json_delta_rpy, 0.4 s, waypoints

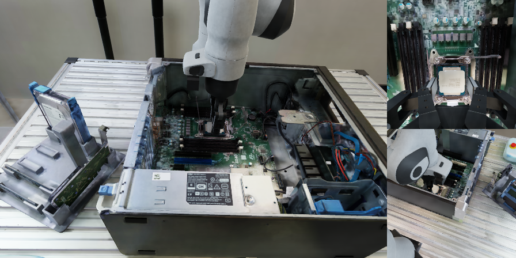R 302 93 46, 0 0 -100, -95 -31 0, 48. Camera 753 162 459, -69 -19 -70, -32 95 5

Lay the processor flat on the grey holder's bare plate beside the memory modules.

{"arm": {"position": {"x": 1.6, "y": -1.7, "z": -1.4}, "rotation": {"roll": -0.2, "pitch": 0.1, "yaw": 0.8}}}
